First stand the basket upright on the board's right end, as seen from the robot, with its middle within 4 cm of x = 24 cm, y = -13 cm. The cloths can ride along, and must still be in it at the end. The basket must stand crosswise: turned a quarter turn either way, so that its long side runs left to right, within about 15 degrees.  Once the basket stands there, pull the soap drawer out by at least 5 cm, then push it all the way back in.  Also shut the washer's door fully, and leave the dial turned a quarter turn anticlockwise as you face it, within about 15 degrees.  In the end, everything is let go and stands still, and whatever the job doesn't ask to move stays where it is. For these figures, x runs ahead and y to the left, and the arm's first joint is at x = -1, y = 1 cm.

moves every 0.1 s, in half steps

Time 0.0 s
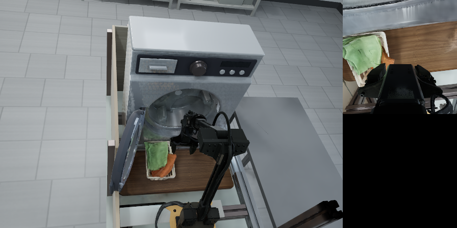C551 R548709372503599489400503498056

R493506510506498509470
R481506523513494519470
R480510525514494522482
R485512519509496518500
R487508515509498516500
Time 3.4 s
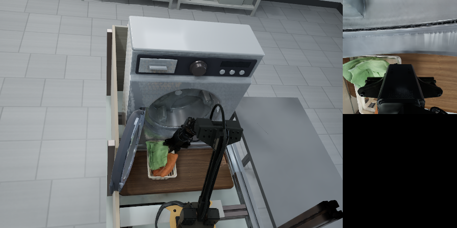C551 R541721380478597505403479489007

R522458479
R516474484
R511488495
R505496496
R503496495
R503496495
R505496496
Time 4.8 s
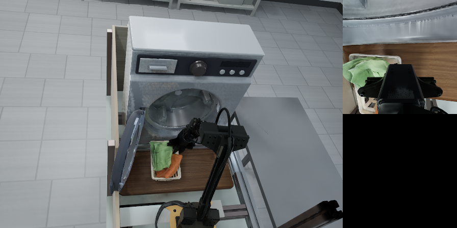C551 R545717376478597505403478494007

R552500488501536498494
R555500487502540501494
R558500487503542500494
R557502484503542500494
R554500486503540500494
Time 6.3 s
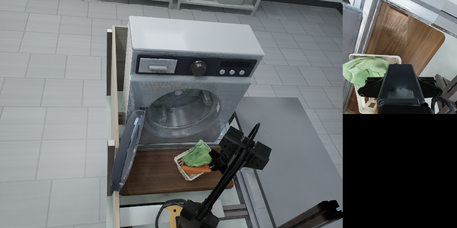C551 R580717365492597521446478581007

R539502493501538498494
R538504495501538498494
R537506499501538498494
R534510500500538497494
R532512500500534497494
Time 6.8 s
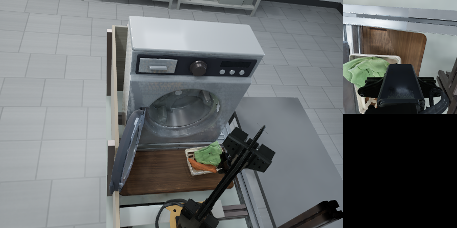C551 R587718363500598522477479595007

R522508503501520498494
R515510506502508497494
R510516507
R508518506501504498494
R507518505
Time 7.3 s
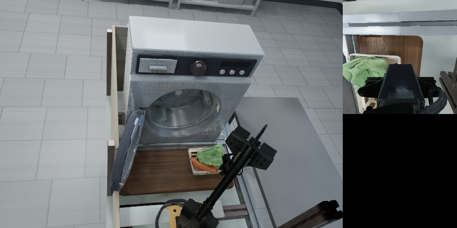C551 R589721362502598522485479597007

R508516506501504498494
R508516506
R508512506
R508508506
R508506506
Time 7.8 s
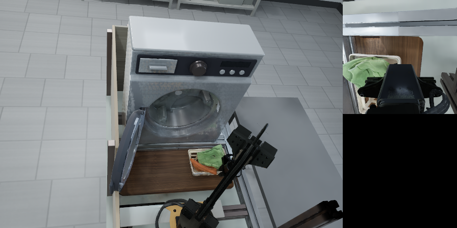C551 R590723363502597522485478597007

R505506506
R505504506
R507504505
R507506505
R505504503
R503502502
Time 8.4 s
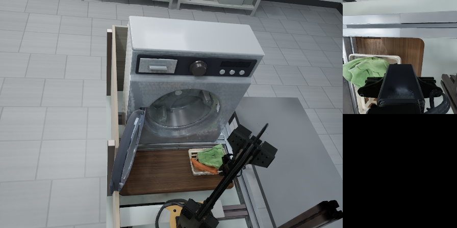C551 R590723363503597523484478596007

R503504500
hold
hold
hold
hold
R498502499500502500518
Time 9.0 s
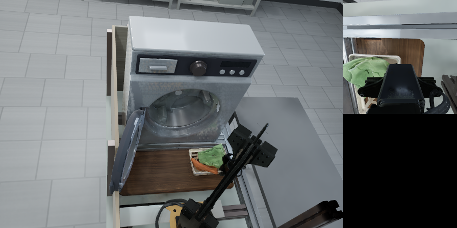C551 R591724363504597523485478596009

R500500500500502500518
R496498499499500502513
R499494502
R500494503
hold
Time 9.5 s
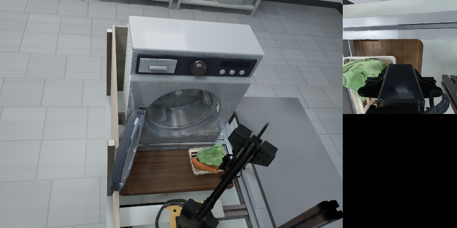C551 R591725363504598522487479597024

hold
R499468494
R496440488
R486420485504494498476
R475412480502490497476
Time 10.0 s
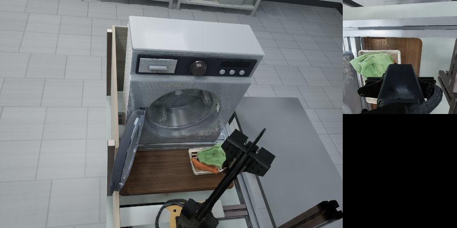C551 R590713362504597523484478596006

R447416478501478496489
R427422483503466492500
R414424484501460491500
R411424484501458491500
R410424486503458492500
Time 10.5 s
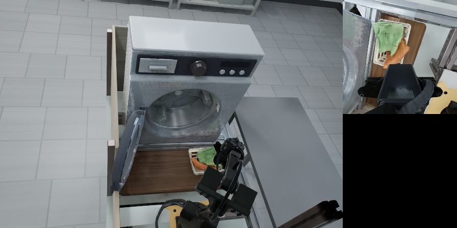C551 R573692357504597524458479588000

R411426484501458491500
R413426485501458491500
R413422488503458492500
R412420490506456492500
R412420490506454492500
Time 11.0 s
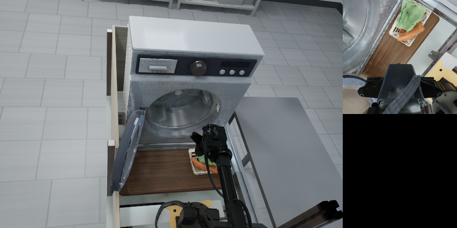C551 R552674354503597524430485570000

R412422487503454492500
R412422487505456493500
R411424484505456493500
R411426484500456493500
R406434488499456492500
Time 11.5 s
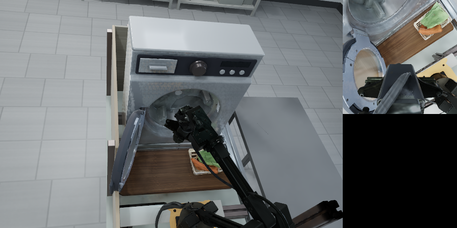C551 R531654351499596527410488541000

R404442494501458491500
R413460495500462493500
R421470498499468494500
R431478501499472492500
R432488506499472492500
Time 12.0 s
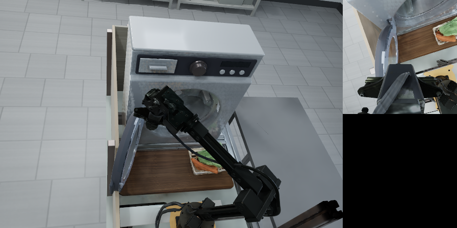C551 R512644351497596527402492515000

R425494509499472492500
R426498512499474492500
R426508512499472492500
R426518512500474493500
R434518510500478493500
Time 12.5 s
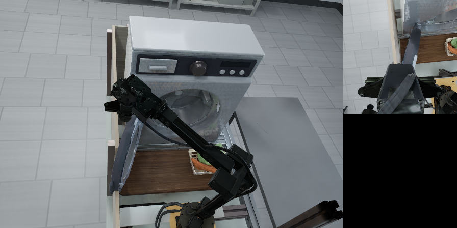C551 R495644355496597526400498494000

R461542504499484494500
R481564499501490496500
R514562490501496496500
R539546483
R559522482506498499500
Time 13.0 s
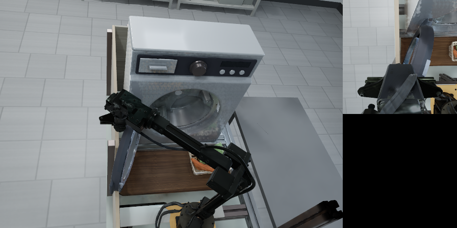C551 R495656354497596527401500487000

R567504484509498501500
R575502487510500500500
R579500494513502502500
R560502498510502500500
R560502505510502500500
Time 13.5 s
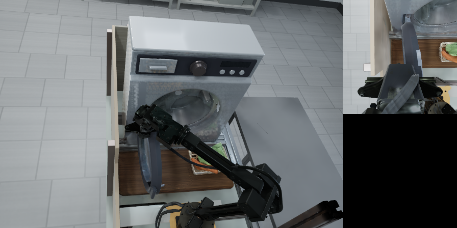C551 R510656351494593535401499485000

R571504510512500501500
R566502510512504501500
R564502520512506501500
R565502529512502501500
R559502524509506501500
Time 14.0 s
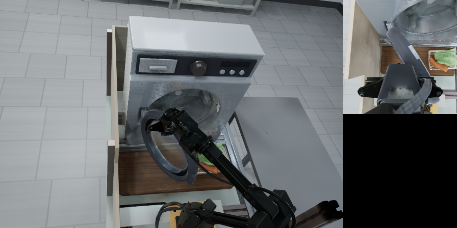C551 R525655356494589545401501484000

R558502533510508502500
R557504540512504504500
R554504535509508501500
R549504542509508501500
R544504553512502504500
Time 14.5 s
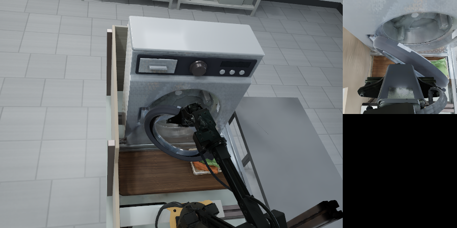C551 R536654366491584554401500483000

R537504538506506502500
R531508539504508501500
R523506550509502501500
R525508554509504501500
R523504550506504502500
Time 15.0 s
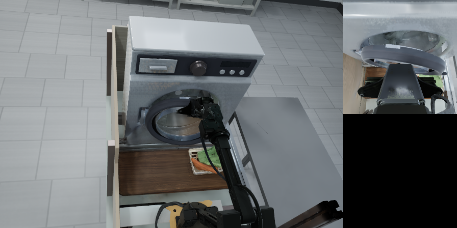C551 R543656377491580560401501485000

R516502543506502502500
R511502537506504502500
R507502529
R503498527503500502500
R503494507508500503500
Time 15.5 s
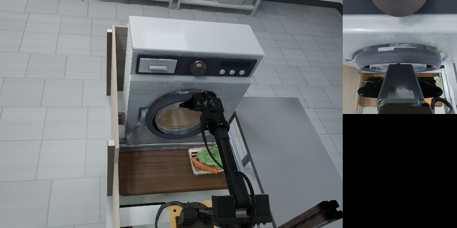C551 R544657383491579561401500486000

R505486493513502502500
R504484491513502502500
R504470488515502503500
R502460490518502503500
R502470494513500502500
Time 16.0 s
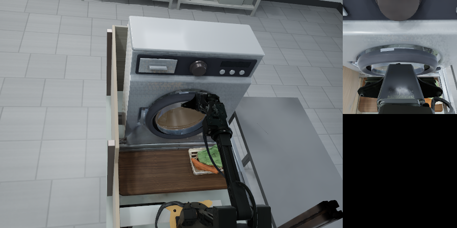C551 R545652381491572569401501486000

R501488498
R502496501
R502496501
hold
R499478504514502505540
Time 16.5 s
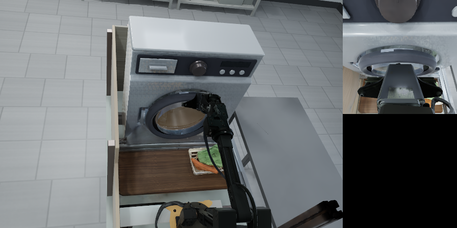C551 R545651381490570571401500486005

R497460505525500506540
R499446502531500505540
R499442502535498505525
R499444502535498505512
R500446500535502505500
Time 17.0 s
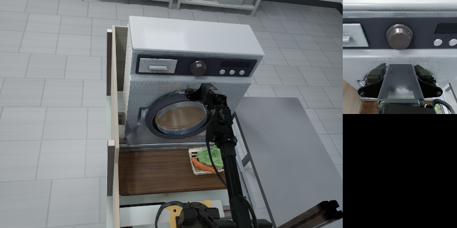C551 R544636383487545589401500485055

R498448506533500506500
R496448512533498506500
R496470519519500504500
R498494520
R496500519
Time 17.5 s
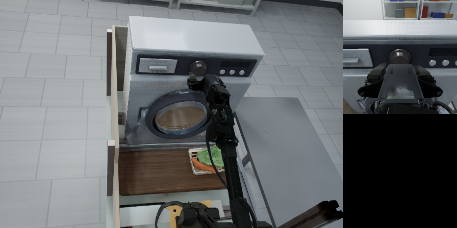C551 R544627386485526595401500485055

R495506521
R495502518
R495504514
R497506515
R497506518
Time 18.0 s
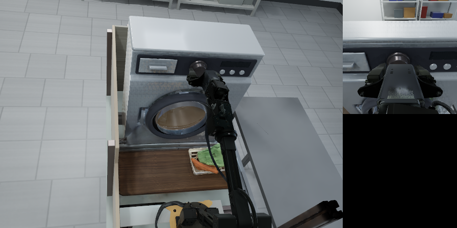C551 R544627390486527595401500486055

R496504512
R497504508500500500460
R498504503500498500460
R499506502498500499460
R499506502498500499460
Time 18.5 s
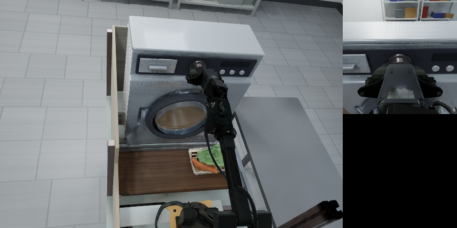C551 R543627391485526595401499485043

R498506503500498497460
R498504503501500488490
R500504503503500475490
R499504502505498469490
R499504502505500465490
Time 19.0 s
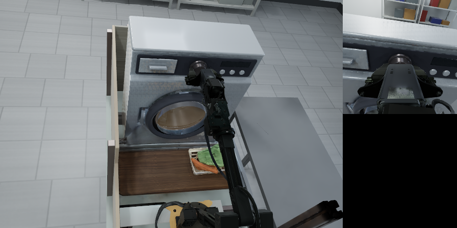C551 R543627391489526596402513485043

R499504502505500462490
R498504503506500463490
R500506503506500463490
R499506502504498463490
R500504503504500463490
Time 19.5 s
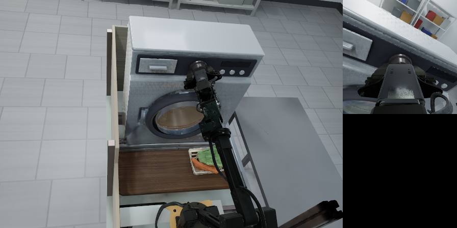C551 R543627391498523597414549487043

R500504503505500462490
R500504503505500462490
R500504503505500462490
R500504503505500462490
R500502503505500462490
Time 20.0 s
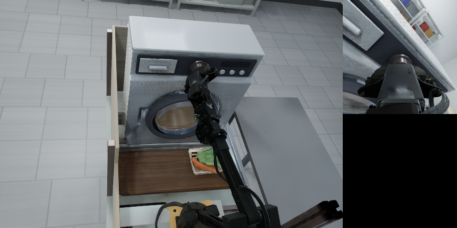C551 R543627391504517599436576490043

R500502503505500462490
R500502503505502462490
R500502503505502462490
R500500503506500463490
R500502503506500463490
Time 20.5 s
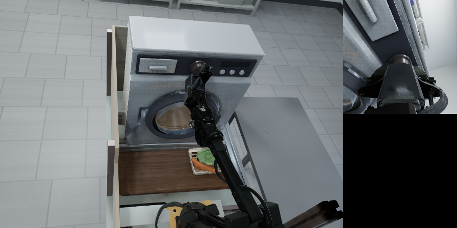C551 R543627391508509599465594494043

R500502503505500462490
R500502503505502462490
R499502504505502462490
R500500503504500466490
R499502504503500471490
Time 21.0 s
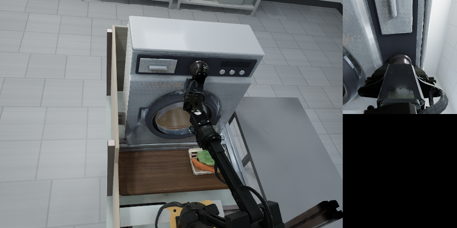C551 R543627391509502600494600499043

R500502503503502482490
R500502503500502493490
R498502503
hold
R500502503
R499502504
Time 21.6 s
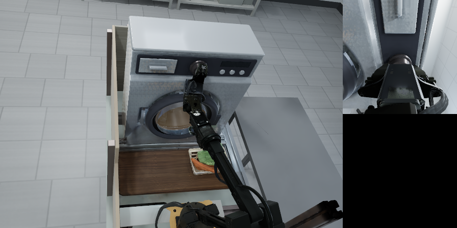C551 R543627391509501600499600499043

hold
hold
hold
R499500502501500498514
R499500502501500498514
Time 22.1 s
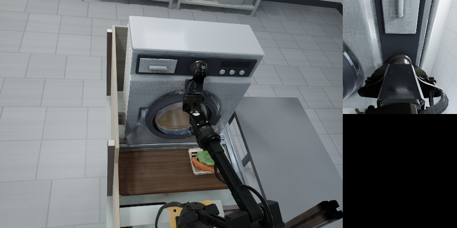C551 R543627391509500600501600500049

R500502503498500499512
hold
hold
hold
hold
R504500473
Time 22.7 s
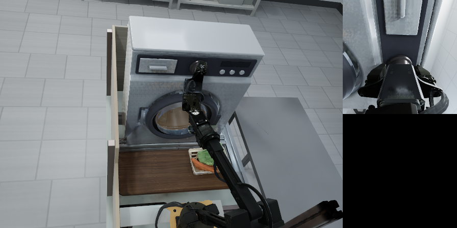C551 R543627391510501600502600499055

R507500449
R475498448502490501500
R440498460502482501500
R435502471500480500500
R430504481499478502480
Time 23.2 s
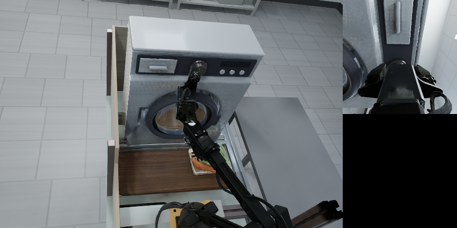C551 R536626382502499600501600501051

R425504485499480502480
R419504487497478500489
R416504502498476499500
R419500512499478502500
R439504511498484499500
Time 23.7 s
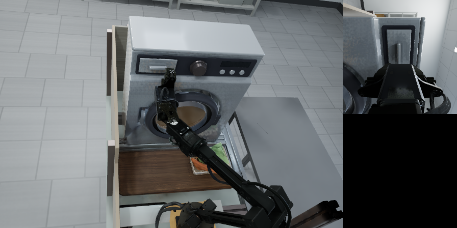C551 R519626382488501599500600499036

R465502522501492498500
R482498536
R489502534
R497504525
R498502510498500499464
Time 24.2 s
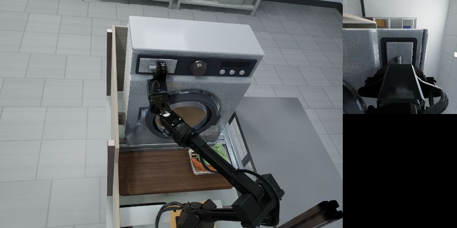C551 R514626388484500599500600500029

R498502506498500499464
R498502503500500500479
R499498502500498500494
R499498502501498498494
R499500502501498498494
R501498481
R506498460
R506498453
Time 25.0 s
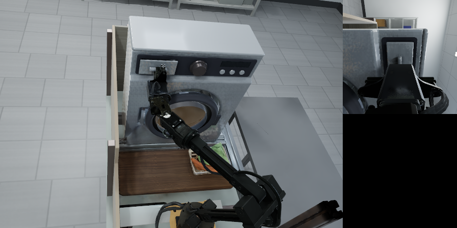C551 R515627385484501599500600499007

R507496451
R504498459
R503498471
R503498475
R503498475
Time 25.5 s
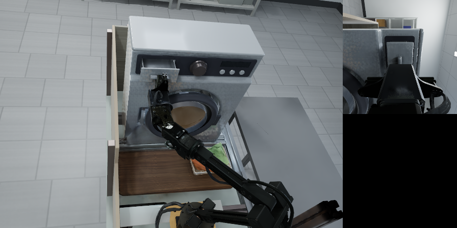C551 R516627379484501599500600499007

R503498475
R502498477
R502496477
R502496477
R503498482
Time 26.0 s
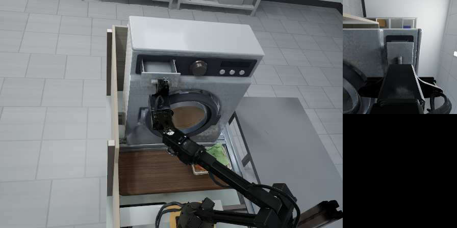C551 R516627375484501599500600499007

R501496488
R499496492
R499498492
R501498491
R500498493
R499498494
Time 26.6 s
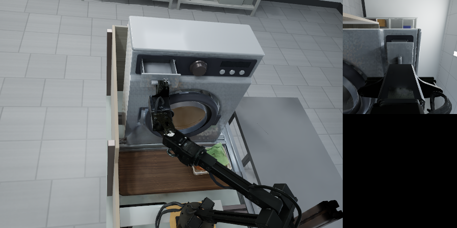C551 R516627374484501599500600499007

R501498496
hold
hold
hold
hold
R496498527
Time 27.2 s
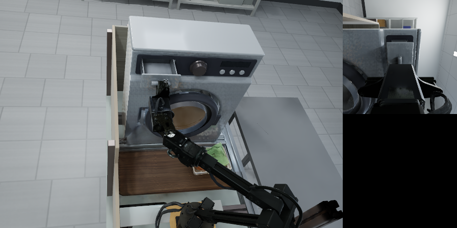C551 R516627374484501599500600499007

R492500550
R491498565
R492500570
R496500555
R497500542
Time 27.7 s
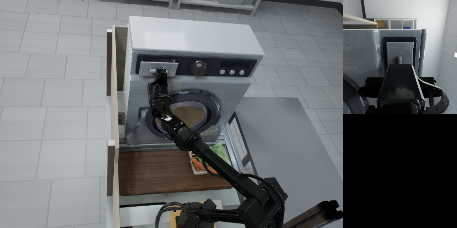C551 R515627385483501599500600499007

R498502530
R497500525
R499502512498502499534
R500502503498502499534
R502502501500502500525
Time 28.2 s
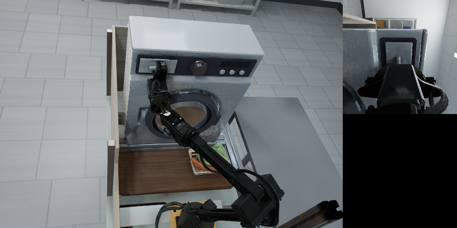C551 R514626388483500599501600500037

R501504506499502502506
R505506486
R507508473
R506506467
R503508478
